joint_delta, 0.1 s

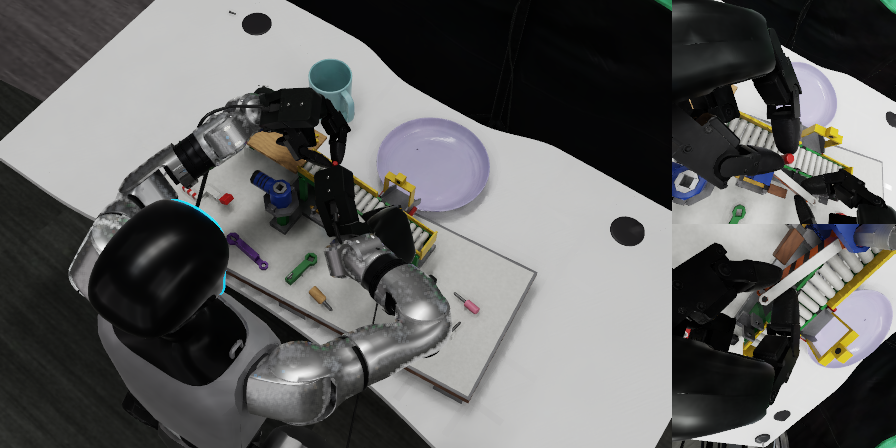R joints -71 -37 87 0 93 34 -78, 344 -21 139, 24 62 -75, 93 -37 -1, 7, tips -8 78 128, -6 95 126, -48 45 62. L joints -50 30 -25 16 -1 37 -31, 369 50 215, -29 -69 -67, -95 31 9, 5, tips 6 -84 127, 9 -91 126, -40 -46 63. Camera -286 -384 1383, 42 27 -86, 55 -84 0

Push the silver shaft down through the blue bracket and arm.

R500500500500500500500493t500500500i500500500 L504498499504501494503495i500500500
